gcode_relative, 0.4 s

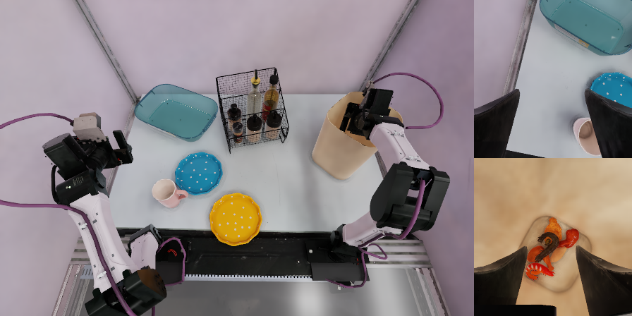R 416 -404 164, 70 -22 -68, -30 -95 0, 64. L 255 408 274, 89 14 -43, 16 -99 0, 85. Camera -124 8 849, 51 3 -86, 1 -100 -3

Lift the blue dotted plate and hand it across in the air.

T1 G91 G1 X-11.7 Y1.7 Z65.6 A-1.2 B-3.9 C-1.1 S63.7
T2 G91 G1 X0.0 Y0.0 Z0.0 A0.0 B0.0 C0.0 S85.6
